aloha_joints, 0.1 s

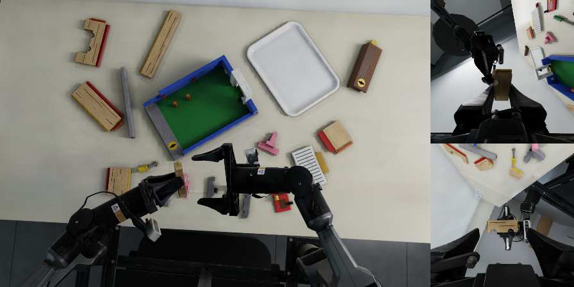R joints 28 77 -57 76 62 60, 184 9 319, -3 94 -34, -90 -18 -40, 100. L joints -35 47 -22 54 -29 65, 178 66 312, 52 -85 -3, 36 25 -90, 30. Camera 127 -26 1315, 14 1 -99, 7 -100 0
[-0.602, 0.829, -0.390, 0.938, -0.508, 1.141, 0.30, 0.485, 1.346, -1.000, 1.329, 1.080, 1.039, 1.00]

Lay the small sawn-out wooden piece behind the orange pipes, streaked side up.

[-0.602, 0.829, -0.390, 0.938, -0.508, 1.141, 0.00, 0.513, 1.361, -1.011, 1.335, 1.056, 1.033, 1.00]
